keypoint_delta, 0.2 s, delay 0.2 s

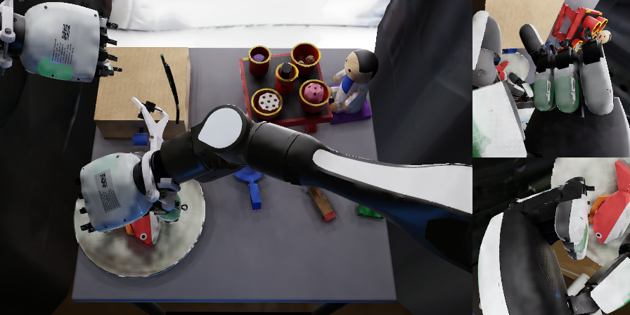R -142 678 209, 7 86 -51, 99 1 16, 64, tips 34 114 76, 37 25 84, 11 74 12, 24 73 -4, 37 72 -19. L -223 573 412, 0 100 -8, 100 0 0, 27, tips 50 -101 60, 49 -48 63, 29 -76 1, 46 -71 -7, 57 -73 -27. Camera 702, 0 91 41, 100 0 0

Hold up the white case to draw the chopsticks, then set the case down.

R526456506477484493468500481t500500500i500500500m500500500 L500500500505500500495500500t500501500i500499500
